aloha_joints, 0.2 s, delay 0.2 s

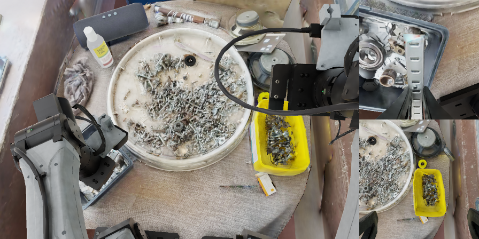R joints -13 76 97 -84 -6 -12, 271 -170 317, 47 0 -88, 1 -100 1, 98. L joints 30 71 48 -68 0 57, 152 215 96, -2 -1 -100, -45 -89 2, 15. Camera 58 1 718, 35 6 -93, 8 -100 -4
[0.525, 1.234, 0.830, -1.190, -0.004, 0.993, 0.16, -0.229, 1.327, 1.701, -1.462, -0.101, -0.211, 1.00]

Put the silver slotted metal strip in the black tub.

[0.598, 1.279, 0.820, -1.137, -0.005, 1.022, 0.00, -0.229, 1.327, 1.701, -1.462, -0.101, -0.211, 1.00]
